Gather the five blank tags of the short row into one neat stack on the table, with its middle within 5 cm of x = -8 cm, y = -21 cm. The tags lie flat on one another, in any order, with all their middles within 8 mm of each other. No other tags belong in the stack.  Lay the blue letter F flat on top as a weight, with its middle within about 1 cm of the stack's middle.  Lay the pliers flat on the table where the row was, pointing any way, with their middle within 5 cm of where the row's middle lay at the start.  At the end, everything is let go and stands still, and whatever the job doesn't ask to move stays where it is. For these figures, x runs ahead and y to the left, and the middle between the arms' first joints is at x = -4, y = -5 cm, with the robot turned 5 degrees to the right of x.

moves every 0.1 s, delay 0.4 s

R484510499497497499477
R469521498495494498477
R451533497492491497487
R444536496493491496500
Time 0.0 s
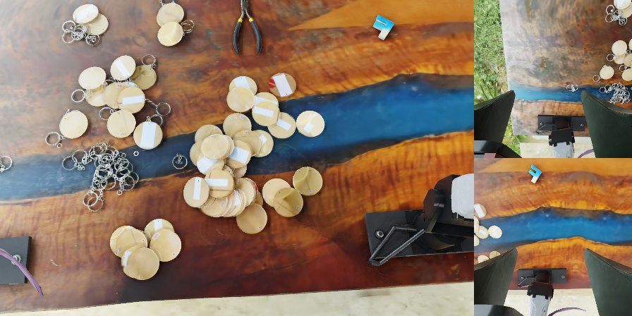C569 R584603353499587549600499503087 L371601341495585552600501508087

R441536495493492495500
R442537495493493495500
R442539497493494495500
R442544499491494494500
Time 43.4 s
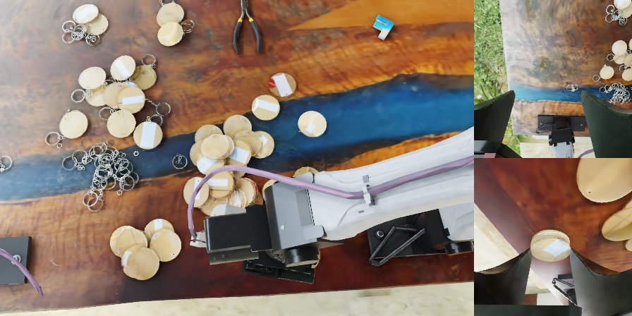C569 R522674274502600500517499599050 L371601341495585552600501508087

hold
hold
hold
R500482503
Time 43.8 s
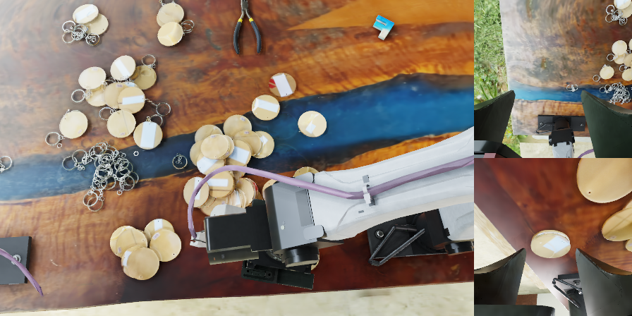C569 R522674274502600500517499599065 L371601341495585552600501508087

R499463506
R490454528500497502500
R475452549499493508500
R474467568499489508500
R479480575500485506500
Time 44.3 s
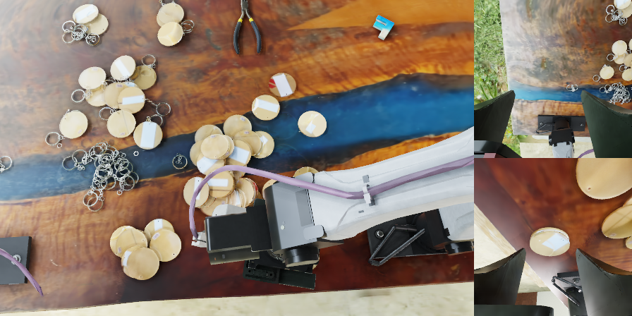C569 R525673274506600501517498599066 L371601341495585552600501508087

R481489579500482503500
R483494580500481501500
R483495581500480501500
R484494582501480502500
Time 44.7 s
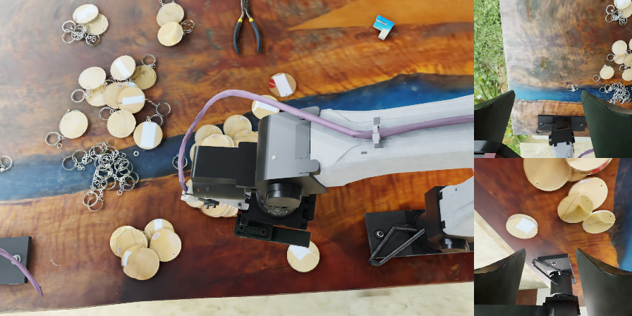C569 R519662290503600500517500598066 L371601341495585552600501508087

R484494579501481502500
R485495576501482502500
R489507555501485501500
R493518536501488501500
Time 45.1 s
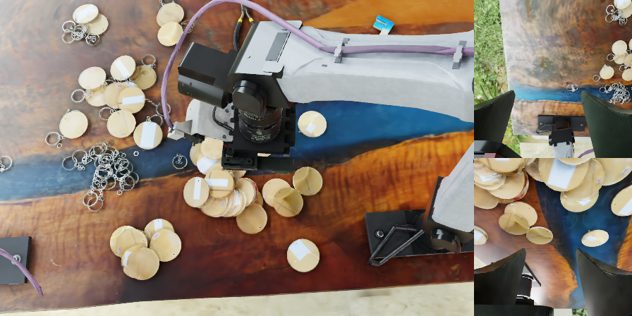C569 R514662315503600499507501600066 L371601341495585552600501508087

R496524518500491501500
R497527510500494501500
R503519504499497499500
R506512501498499498500
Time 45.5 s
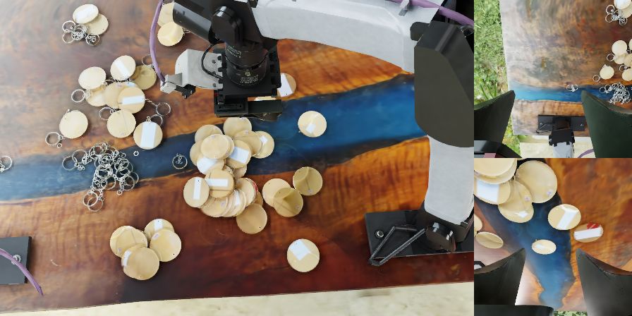C569 R510664336503600499495502600066 L371601341495585552600501508087

R504504502
R502502503
R502502503
R502502503
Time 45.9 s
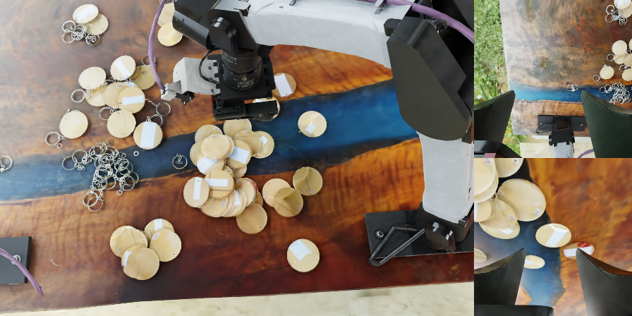C569 R509671339501600500489501599066 L371601341495585552600501508087

R502502502
R501501501
hold
hold
hold
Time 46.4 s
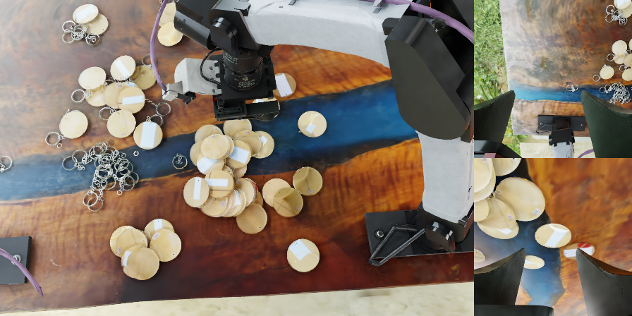C569 R509671339502600499489501599066 L371601341495585552600501508087

hold
R500504500
R500509501
R501512500
R502513499
R502511498
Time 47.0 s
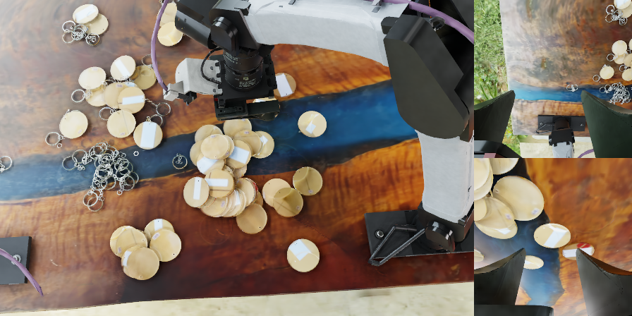C569 R509672340502600499489501599066 L371601341495585552600501508087

R501509499
R501508498
R501507498
R501505498
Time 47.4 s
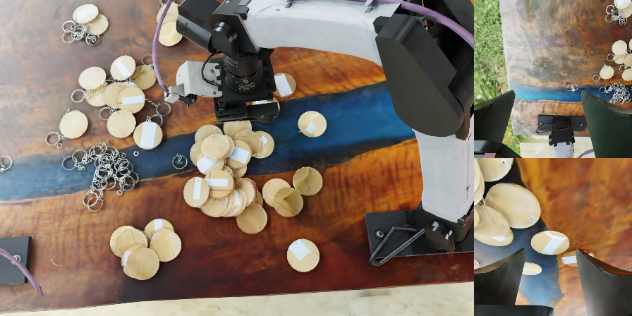C569 R509675340502600499489501599066 L371601341495585552600501508087

R501503498
R501503498
R501503498
R501503498499499499469
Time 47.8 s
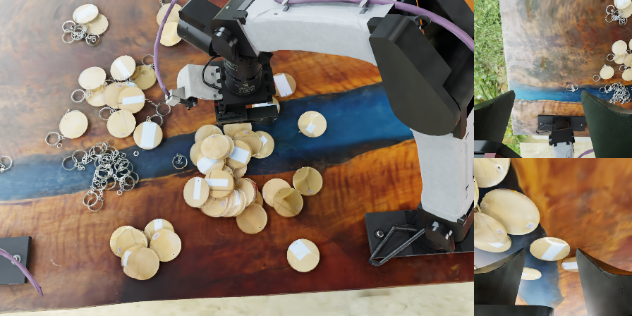C569 R509677340502600499489501599066 L371601341495585552600501508087

R501503498499499499469
R501503498499500500482
R501503498499500500486
R501503497499500500486
R501503497499500500486
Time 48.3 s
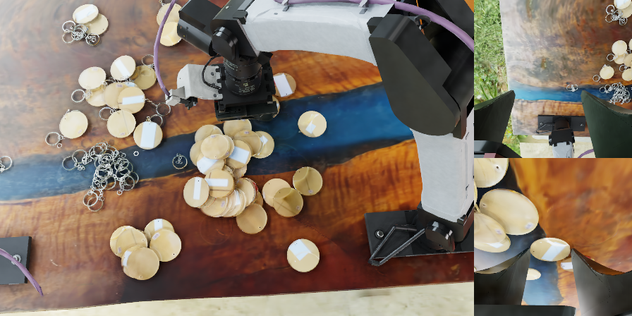C569 R509677340502600500488500599051 L371601341495585552600501508087

R501498497
R501493497
R501485498
R500477499
R496478501
R490480506503500504490
R491483506503500504490
R492484505503500504490
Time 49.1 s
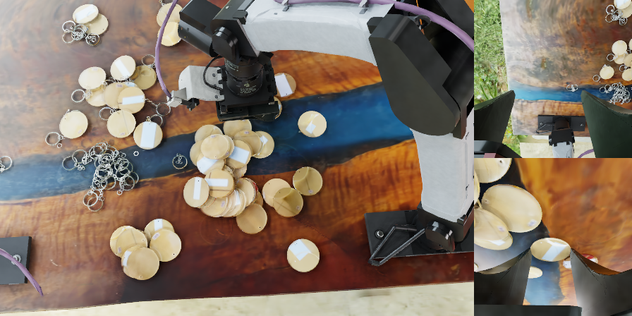C569 R511677339504600498488503599050 L371601341495585552600501508087

R492485504503500504490
R492485504503500504490
R493486504503500504490
R495488503502500503490
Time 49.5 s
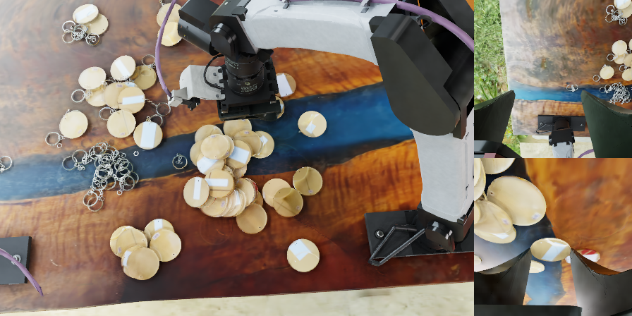C569 R511675339505600497488504599050 L371601341495585552600501508087

R497491501
R498495501
R499498499
hold
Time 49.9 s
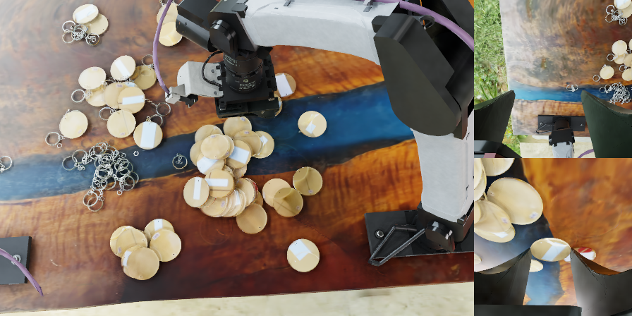C569 R510674340504600498488502599050 L371601341495585552600501508087

hold
R501486494
R502472487500501500490
R504475467501505502490
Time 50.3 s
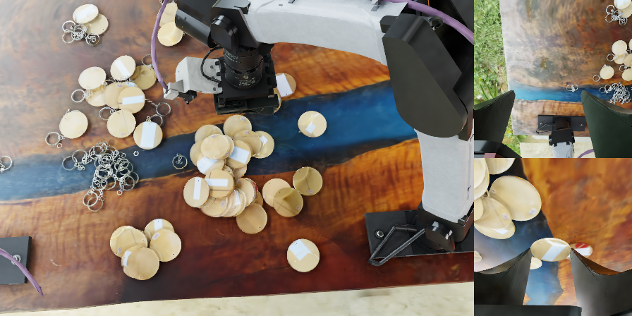C569 R509672340502600499488501599050 L371601341495585552600501508087

R503485448502508503490
R511498429500510500490
R515509424498512497490
R518511425498515497490
R518510426498516497490
